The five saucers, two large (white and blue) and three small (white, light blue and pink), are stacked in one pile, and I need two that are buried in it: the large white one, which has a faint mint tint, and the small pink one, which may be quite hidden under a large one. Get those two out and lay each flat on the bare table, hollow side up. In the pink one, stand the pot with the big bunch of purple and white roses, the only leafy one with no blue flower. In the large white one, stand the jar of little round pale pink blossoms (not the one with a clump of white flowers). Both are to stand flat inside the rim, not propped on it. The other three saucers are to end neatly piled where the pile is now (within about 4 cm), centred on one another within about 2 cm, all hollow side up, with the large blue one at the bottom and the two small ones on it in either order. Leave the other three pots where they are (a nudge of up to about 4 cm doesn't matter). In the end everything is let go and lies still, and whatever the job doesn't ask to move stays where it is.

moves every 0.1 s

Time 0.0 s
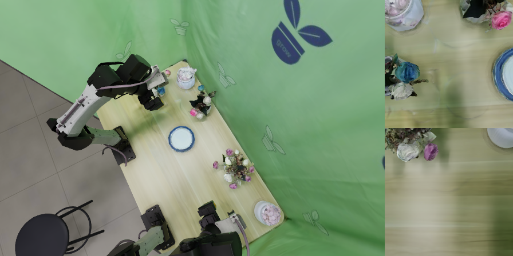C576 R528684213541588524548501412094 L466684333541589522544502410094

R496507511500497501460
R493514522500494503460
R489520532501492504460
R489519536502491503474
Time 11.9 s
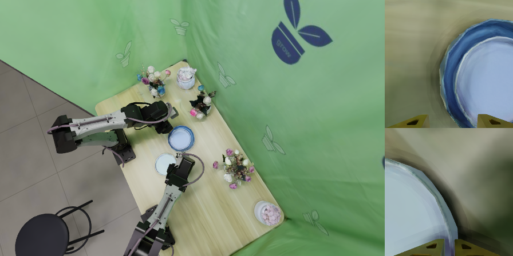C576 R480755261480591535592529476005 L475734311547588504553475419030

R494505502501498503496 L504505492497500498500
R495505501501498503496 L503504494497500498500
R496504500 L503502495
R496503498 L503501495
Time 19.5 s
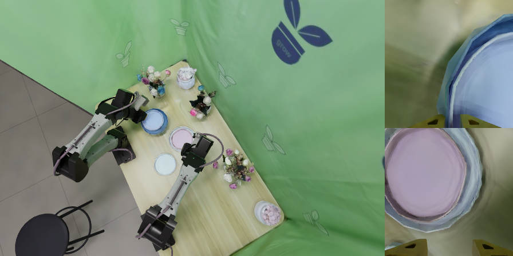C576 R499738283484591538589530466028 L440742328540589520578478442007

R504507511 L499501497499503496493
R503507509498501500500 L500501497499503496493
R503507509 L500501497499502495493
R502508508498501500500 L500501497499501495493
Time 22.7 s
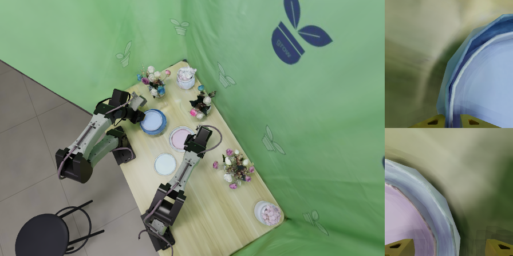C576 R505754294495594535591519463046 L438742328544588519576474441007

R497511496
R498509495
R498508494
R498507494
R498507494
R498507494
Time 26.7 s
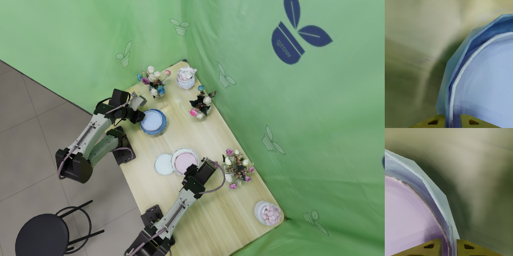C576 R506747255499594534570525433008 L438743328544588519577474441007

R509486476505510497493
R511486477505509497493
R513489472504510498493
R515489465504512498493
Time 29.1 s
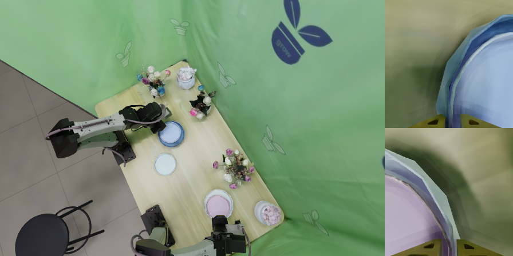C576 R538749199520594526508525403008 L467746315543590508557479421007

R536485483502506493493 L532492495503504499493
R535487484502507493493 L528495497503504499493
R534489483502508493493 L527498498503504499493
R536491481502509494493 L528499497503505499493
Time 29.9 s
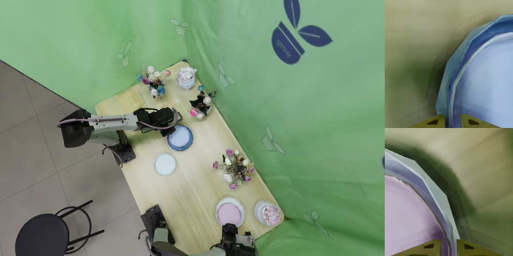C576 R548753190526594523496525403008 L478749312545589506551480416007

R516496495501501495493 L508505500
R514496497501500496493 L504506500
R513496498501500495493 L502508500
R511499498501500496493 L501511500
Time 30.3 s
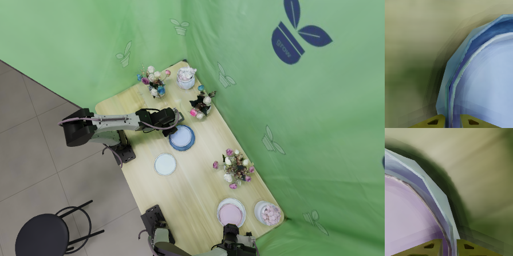C576 R550755189527593523496525403008 L480750312546588506551479416007

R509500498501500497493 L499513499
R506503499 L496515498501500503493
R505502499 L495515498501500504493
R504500499 L493514498501500505493
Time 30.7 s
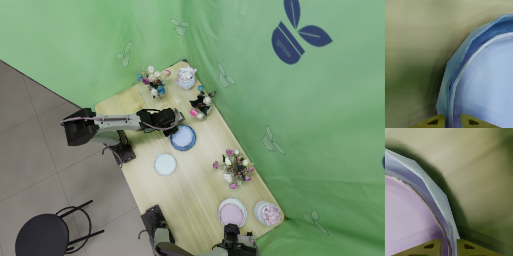C576 R551756189528593523496525403008 L482751312549587506550478416007

R504498499 L493513498501501505493
R503498499 L493513499502501505493
R503498499 L492513499502501506493
R503498500 L492512499502501506493
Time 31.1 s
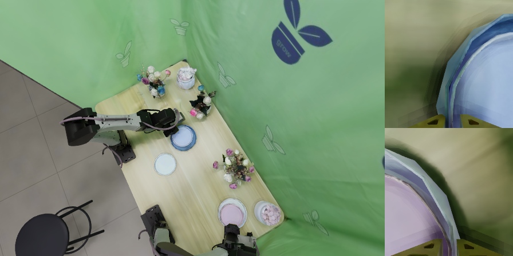C576 R551756189528593523496525403008 L482751312549587506550478417007

R503498501 L492511499502501506493
R503498501 L492511499502501505493
R503498501 L493510499502501505493
R502498501 L493510499502501505493
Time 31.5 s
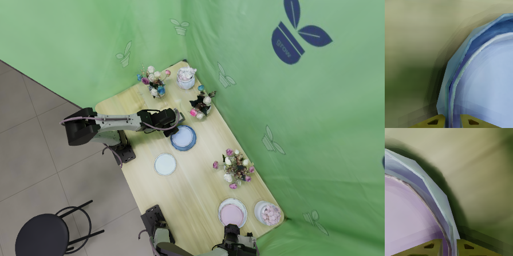C576 R551756189529593523496526403008 L482752312548587506551478417007

R502498501 L493509499502501505493
R502498501 L493509500502501505493
R502498500 L493509500502501505493
R502498500 L493509500502501505493
R502498500 L493508500502501505493
R502498500 L493508500502501504493
R502498500 L493508500502501504493
R502498500 L493508500502501505493
R502498500 L493508500502501504493
R502498500 L494508500502501504493
R502498500 L493508500502501504493
L493508500502501504493
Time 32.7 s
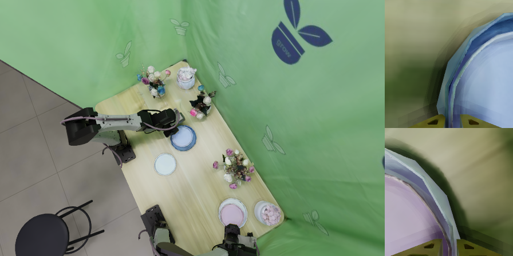C576 R552756189529593524497526403008 L482752312548588506551478417007

L493508500502501504493
L493508500502501504493
L493508500502501504493
R500500500500500500515 L493504500502501504515
R500499500500500500515 L494500500502501504515
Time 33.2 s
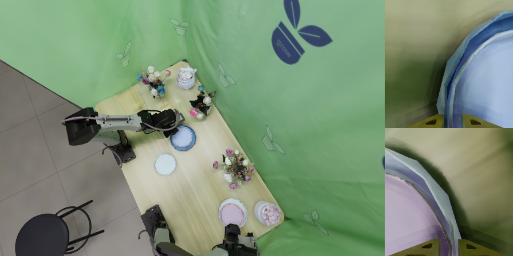C576 R552756189529593524497526403015 L480753311545589507551480417015

R500499500500500500511 L496498500502501503512
L504491501
R499486499 L505479503
R500471498 L505466504
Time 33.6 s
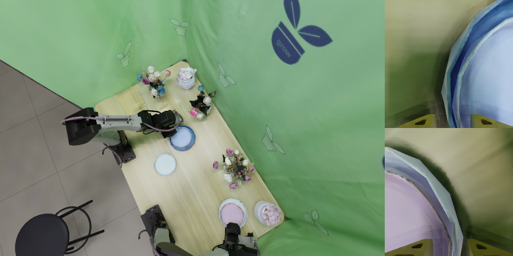C576 R552755189527593524496526404021 L476754311539592506552484416021

R499464508494496498493 L504456496499506496508
R498460518489491494493 L508449488499511492508
R493467528484488493500 L504456476497516491500
R489475531481487493500 L501466467495519492500
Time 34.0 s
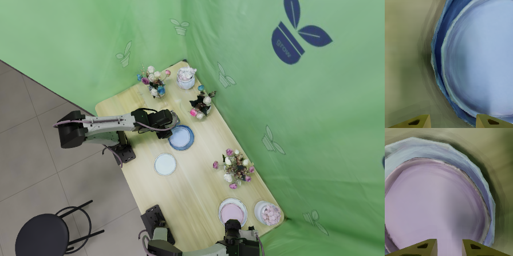C576 R551745197528594520508518402015 L471746307535594502545485412028

R489485520483491495500 L504474470494516492500
R486489518482493497500 L502477468494516493500
R483492518481493498500 L497479464493517495500
R485492517483494498500 L497481467493515494500
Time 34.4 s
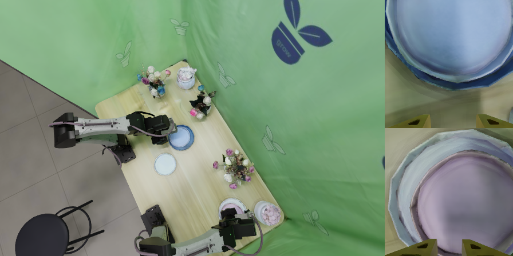C576 R547742208528596510523503403015 L467744297533594493530482406028

R489491510486497496500 L499482470493514494500
R493490503488499496500 L497485471493513495500
R494490502490499496500 L495487472493512496500
R495490502492500496500 L497487475493510496500
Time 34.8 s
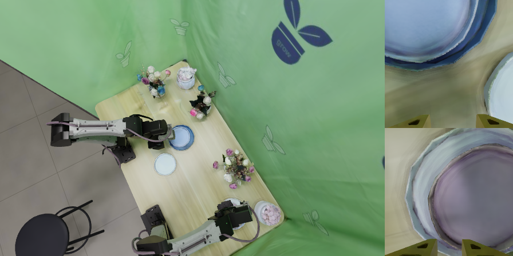C576 R545742212528596502528494404015 L465742290531594486518479404028

R497489501494500496500 L498488479493508496500
R499489498495501496500 L499489482494507496500
R500489496496502496500 L499489483494506496500
R501490496497502496500 L499490484494506497500
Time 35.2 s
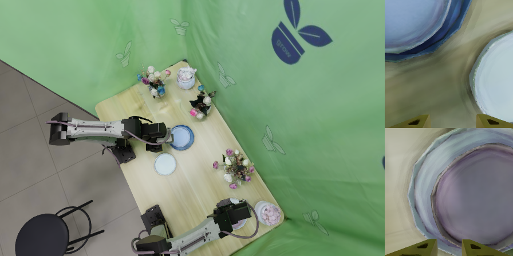C576 R544741212528596499529491405015 L463742287529594482512478403028

R500490497498502496500 L499490484494505497500
R500490497498502496500 L499489484494505496500
R500492498498501497500 L499489485494505496500
R499497498 L501490488494504496500
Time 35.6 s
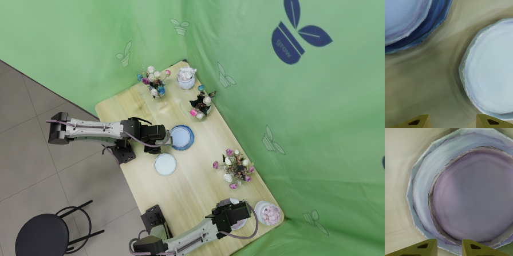C576 R544739212531595497528488405015 L462741285528594480508477403028

L502491490495503496500
L502491491495502496500
L503491491495501497500
L503490492495501496500
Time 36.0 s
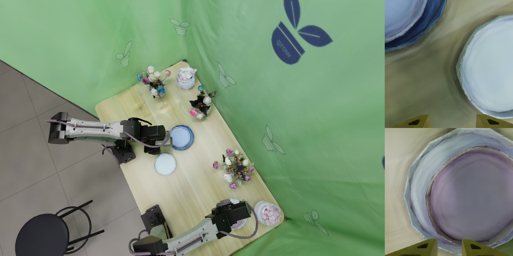C576 R545739211532595496528487405015 L461741284528594479507476403028

L503490492495501496500
L503491494496501497500
L503494496497500498500
L503495498
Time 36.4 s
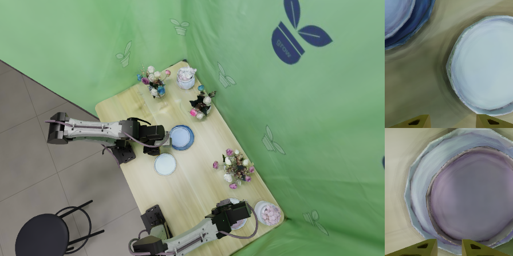C576 R545739212532595496528487405015 L461740282529592475506473404028

L503496499
L503496500
L503496501
L503497501
L503497501
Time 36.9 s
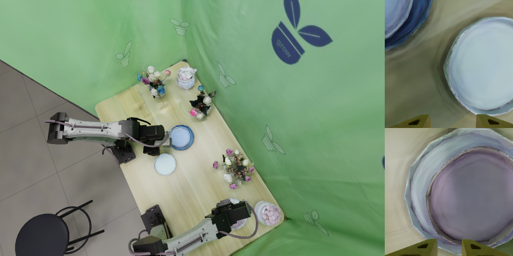C576 R545739212532595496528487405015 L461739282530592475506472404028

L502498501
L502498501
hold
hold
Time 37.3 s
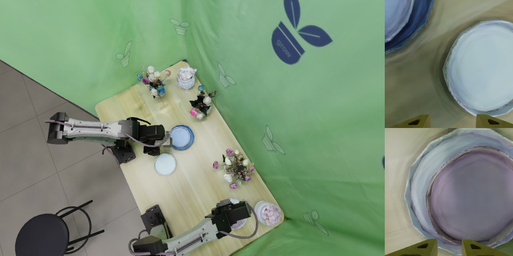C576 R545739212532595496528487405015 L462739282530592475505472404028

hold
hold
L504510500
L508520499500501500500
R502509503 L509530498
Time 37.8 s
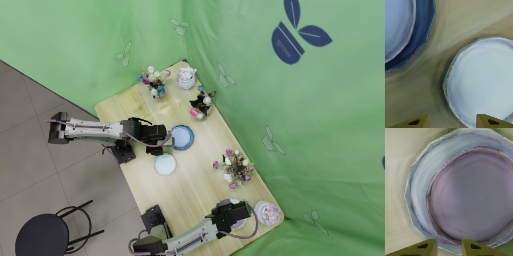C576 R544739212532595496528487405015 L466740282535590475504472404028

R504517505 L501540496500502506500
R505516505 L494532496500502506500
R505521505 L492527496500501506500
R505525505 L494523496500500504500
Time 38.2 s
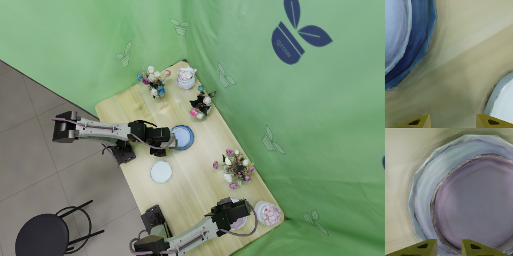C576 R546741213534594498528487405015 L469746281534591474503472404028

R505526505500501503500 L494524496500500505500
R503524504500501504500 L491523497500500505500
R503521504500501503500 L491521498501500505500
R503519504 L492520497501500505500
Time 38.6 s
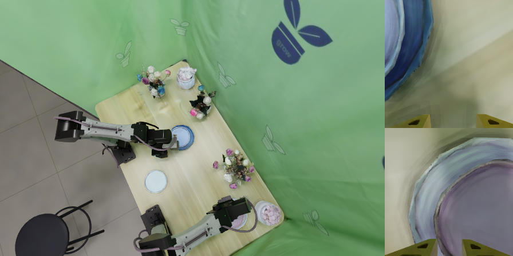C576 R547746214533594498529488405015 L470749280533590474503471404028

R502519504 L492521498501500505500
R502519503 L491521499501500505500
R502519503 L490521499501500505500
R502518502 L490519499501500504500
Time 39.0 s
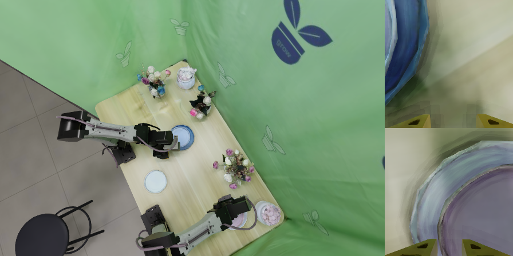C576 R548749215533594498529488405015 L471752279533590473503471404028

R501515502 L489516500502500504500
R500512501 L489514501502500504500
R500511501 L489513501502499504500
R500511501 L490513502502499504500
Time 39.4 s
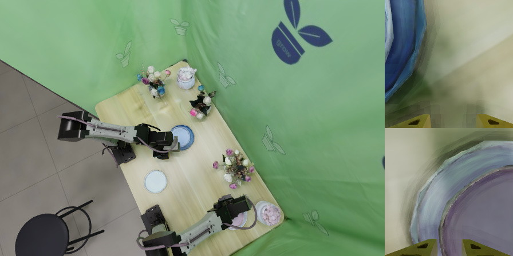C576 R548750216533595498529488405015 L471753278533591473503471404028

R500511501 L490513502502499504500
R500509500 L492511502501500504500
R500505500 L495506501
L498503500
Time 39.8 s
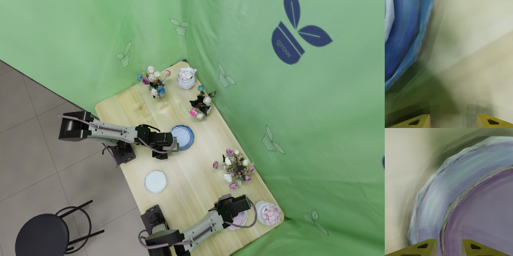C576 R548752216531595497528488405015 L469755279530592474504472404028

hold
hold
R500503500 L498486499
R499505500 L498472497
R499506499 L500465490500507498500
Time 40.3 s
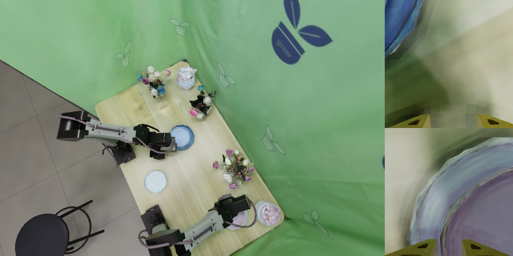C576 R548753216531595497528488405015 L465753278524593474505472404028

R498506499 L509462484500514494500
R499505499 L506470479499520494500
R500505500 L503478475499525494500
R500504500 L500482471498528495500
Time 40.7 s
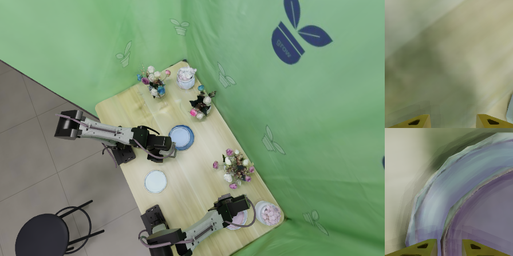C576 R548755216531595497528488405015 L464747273521594472487474404028

R500504500 L499483470497528496500
R500502500 L501486477497521496500
R500502500 L502487479496518497500
L501487480496517497500
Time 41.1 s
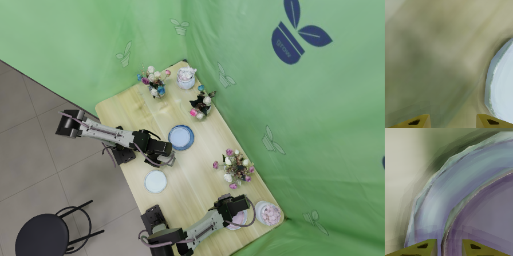C576 R548755216531595497528488405015 L463746267515593468468474409028

R500502500 L501487480496516498500
L501488482496514498500
L503489485497511498500
L503489486497510498500
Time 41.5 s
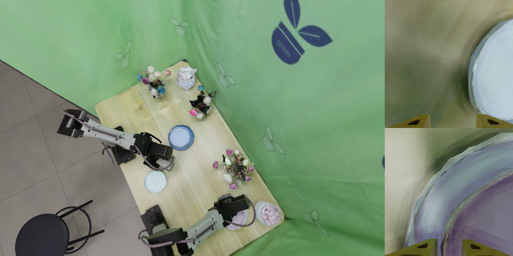C576 R548756216531595497528488405015 L462745264511593466457474414028

R499502499 L503488486496510498500
R500502499 L502488485496511498500
R499503499 L502488485496511498500
R499502499 L503489488496508498500
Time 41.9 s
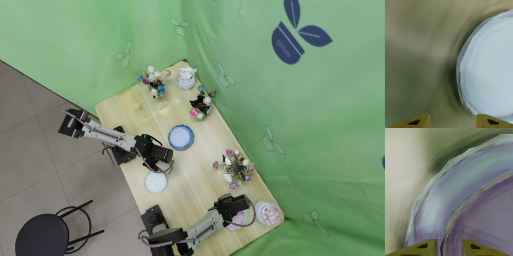C576 R549756216531595498528488405015 L461745261509593465450473417028

R499502499 L504489491496505498500
R499502499 L504490492496504498500
R499502499 L504490493496503498500
R499502499 L504490493496503498500
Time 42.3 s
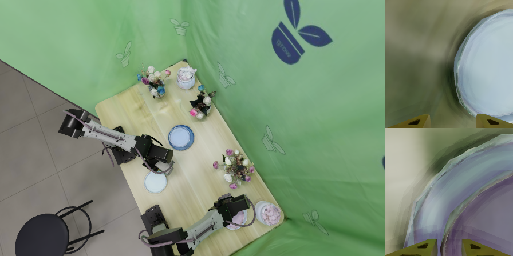C576 R549756216531595498528488405015 L461745261508593464449473418028

R499502499 L504490493496503498500
R499502499 L504491494497503499500
R499502499 L502494496
R499502499 L501497498
